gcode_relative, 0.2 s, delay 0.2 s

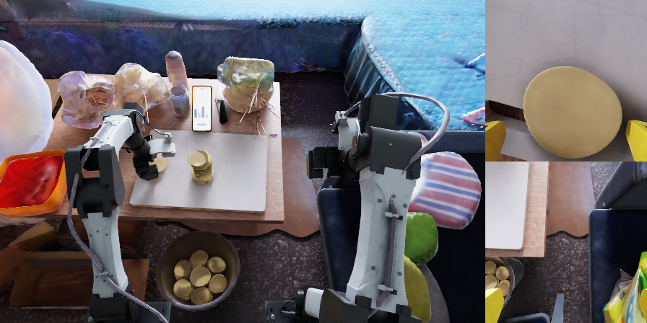R 272 -276 326, 45 -2 -89, -1 -100 2, 94. L 467 235 38, 6 -16 -99, -97 -26 -2, 85. Camera -85 -40 880, 56 -3 -83, -1 -100 3

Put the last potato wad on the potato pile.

T2 G91 G1 X0.0 Y0.0 Z0.3 A0.0 B0.0 C0.0 S85.5
